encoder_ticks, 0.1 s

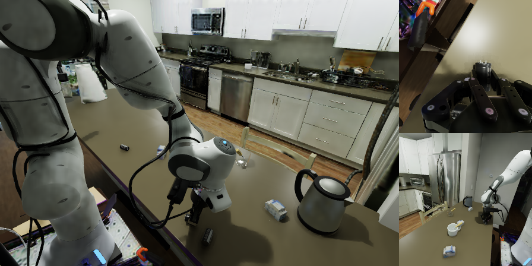R joints -16 1 -16 -156 13 143 15, 293 -165 22, -13 23 -97, 85 53 1, 28. Camera -17 -497 628, 62 61 -49, 71 -71 2
1863,2065,1865,276,2199,3680,2214,28

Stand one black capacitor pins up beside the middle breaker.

1877,1985,1882,282,2155,3608,2297,0
